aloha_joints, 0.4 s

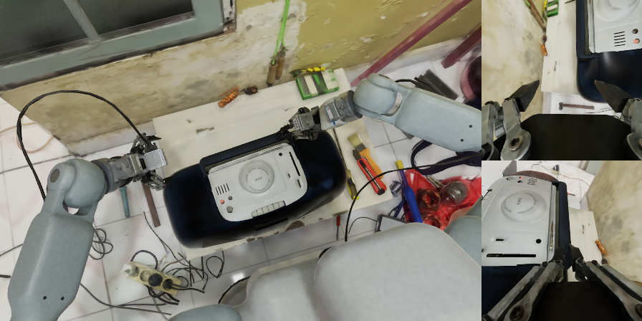R joints -3 28 -47 108 32 -14 -46, 416 -54 208, 10 71 -70, 97 7 21, 11. L joints 2 -3 35 -113 -28 16 58, 421 261 272, 28 -50 -82, -96 -8 -28, 101. Camera 133 140 1192, 24 -7 -97, -27 -96 0
[0.040, -0.052, 0.603, -1.965, -0.495, 0.278, 1.005, 1.00, -0.051, 0.496, -0.815, 1.882, 0.555, -0.245, -0.796, 0.11]

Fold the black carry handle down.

[0.040, -0.052, 0.603, -1.965, -0.495, 0.278, 1.005, 1.00, -0.066, 0.520, -0.812, 1.871, 0.521, -0.268, -0.795, 0.11]
